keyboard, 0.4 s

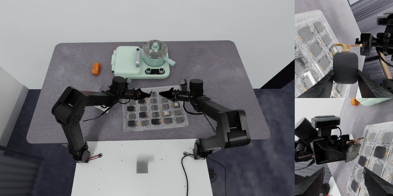R 93 760 435, -95 24 22, 30 90 32, 54. L 13 795 448, 95 30 11, 32 -86 -41, 34. Camera 916, 1 88 48, 100 -2 0

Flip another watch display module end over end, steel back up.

R> a38 r7 w2 k8 e6 j9 L> a20 r19 s8 k9 q10 l10 x6
